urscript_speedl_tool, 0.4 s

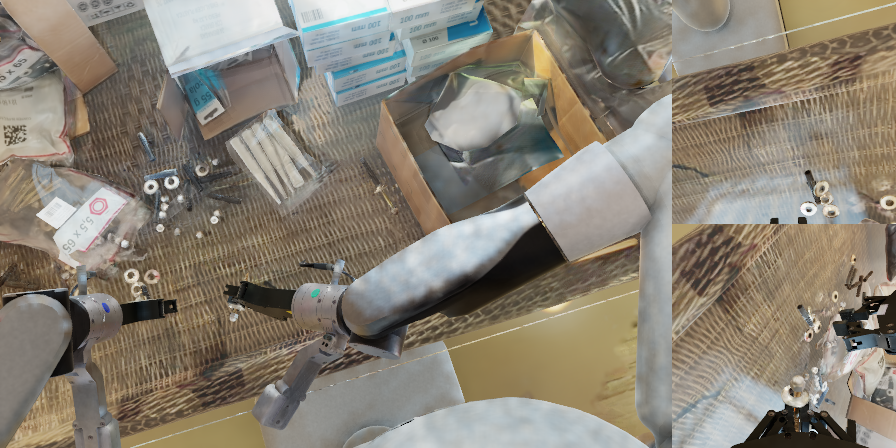R -134 828 88, -74 66 13, -62 -74 26, 5. L -261 837 77, 10 98 17, -99 12 -8, 18. Camera 932, 0 97 23, 100 0 0

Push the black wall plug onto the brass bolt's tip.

speedl(in_tool([-0.007, 0.002, 0.003, 0.00, -0.01, -1.04]), a=5) # right
rq_move(255) # right
speedl(in_tool([-0.004, 0.048, 0.062, -0.26, 0.25, -0.58]), a=5) # left
rq_move(189) # left
